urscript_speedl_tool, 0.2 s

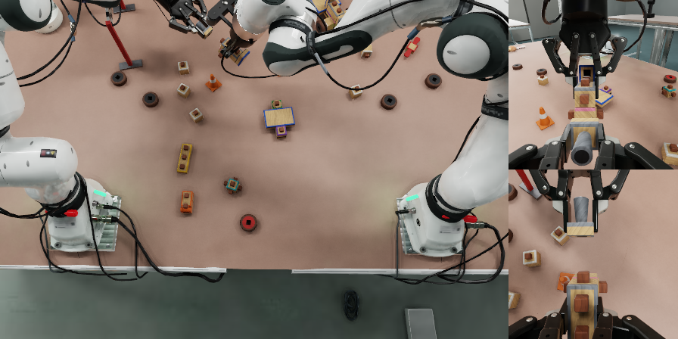R -70 945 694, -32 91 26, 63 0 78, 32. L -152 937 755, 72 37 -58, -63 0 -78, 31. Camera 1123, 0 95 31, 100 0 0

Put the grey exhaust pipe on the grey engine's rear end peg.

speedl(in_tool([0.006, -0.001, -0.001, 0.00, 0.00, 0.00]), a=5) # right
rq_move(255) # right
speedl(in_tool([0.008, 0.003, 0.005, 0.01, 0.01, 0.00]), a=5) # left
rq_move(254) # left
